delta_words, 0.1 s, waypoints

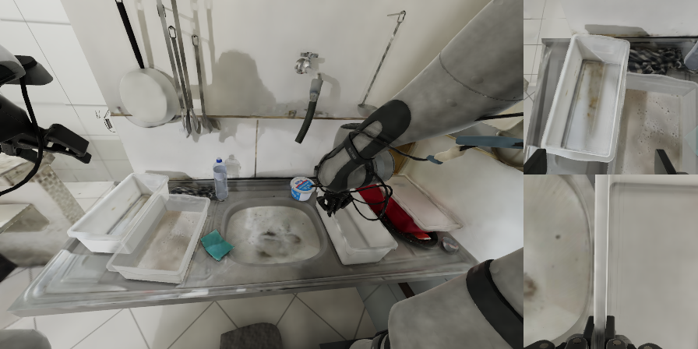R 295 524 474, 11 99 1, 99 -11 9, 12. L -407 228 328, -6 87 49, 100 1 10, 89. Camera 627, 3 60 80, 100 -5 0

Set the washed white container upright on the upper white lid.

R right 0 tipaway 0 close 11
